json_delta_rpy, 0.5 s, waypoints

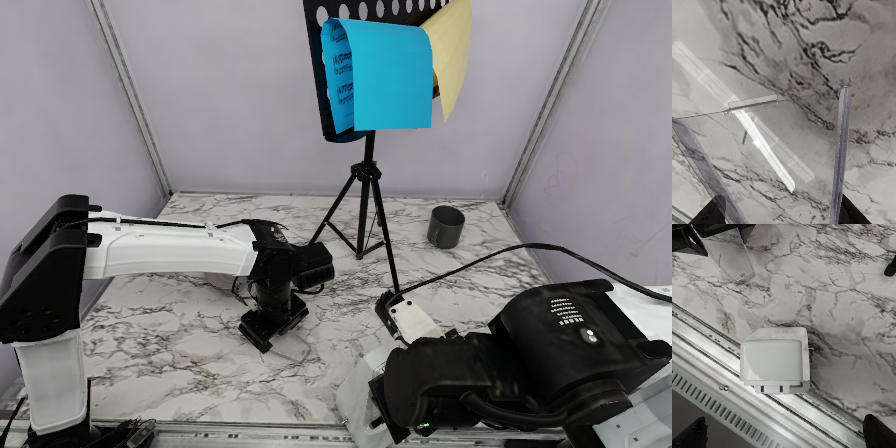R 42 -99 204, 44 31 -84, 53 -84 -3, 94. L 181 110 63, 4 8 -100, 77 -63 -2, 65. Camera -161 -4 633, 77 0 -64, 2 -100 2

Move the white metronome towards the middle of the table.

{"right": {"position": {"x": -3.2, "y": 0.0, "z": 6.2}, "rotation": {"roll": -1.0, "pitch": -2.4, "yaw": 0.3}}, "left": {"position": {"x": 0.0, "y": 0.1, "z": -2.0}, "grip": 0.64}}
